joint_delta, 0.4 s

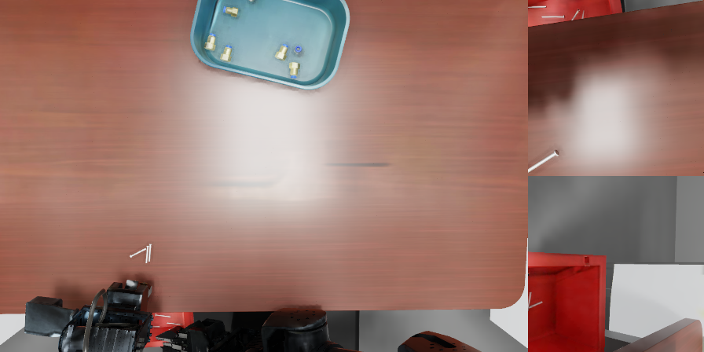R joints 5 -8 91 -54 8 -15 -3, -76 181 -61, -5 87 -49, 100 7 1, 4. L joints 52 35 -30 -129 101 -36 61, 46 203 28, 2 -1 -100, 99 -13 2, 0. Camera 301 -6 855, -7 -1 -100, -1 -100 1

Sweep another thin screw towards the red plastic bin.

R500500500500500500500496 L354451525557510562589500
